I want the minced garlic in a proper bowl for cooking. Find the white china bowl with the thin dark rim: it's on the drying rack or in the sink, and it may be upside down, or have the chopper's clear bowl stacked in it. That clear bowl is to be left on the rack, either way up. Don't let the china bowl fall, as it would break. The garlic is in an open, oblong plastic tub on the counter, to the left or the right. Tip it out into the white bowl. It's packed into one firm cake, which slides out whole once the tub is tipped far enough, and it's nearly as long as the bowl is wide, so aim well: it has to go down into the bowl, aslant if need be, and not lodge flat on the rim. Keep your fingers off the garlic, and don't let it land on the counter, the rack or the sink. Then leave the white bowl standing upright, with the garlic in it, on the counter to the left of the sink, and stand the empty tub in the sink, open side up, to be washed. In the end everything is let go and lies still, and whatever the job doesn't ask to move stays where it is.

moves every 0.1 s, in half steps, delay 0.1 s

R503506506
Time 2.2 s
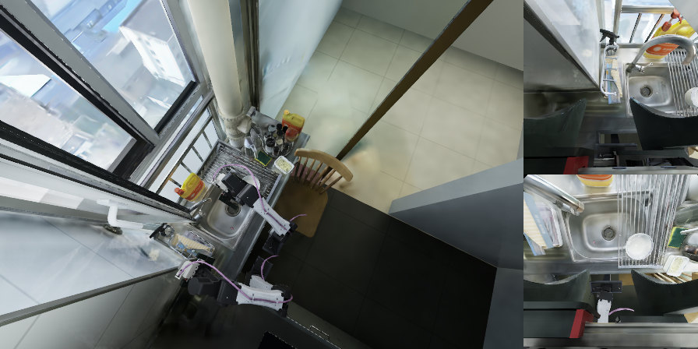C572 R467761310461589521551502586087 L425757233424552540547501588087

R507510511499498502500
R519524534499498506489
R528534551500496512489
R541548568501496514484
R550554578500494516490
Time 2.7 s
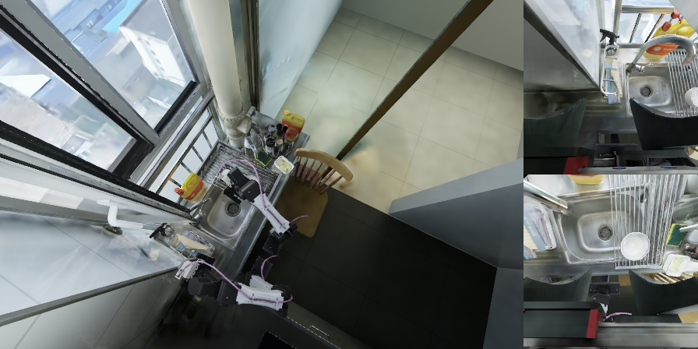C572 R472767318461590521554503584075 L425757233424552540547501588087

R556560586501494519484
R557564589501494519489
R554570590499494518484
R551576592497494517490
R536584577496494514490
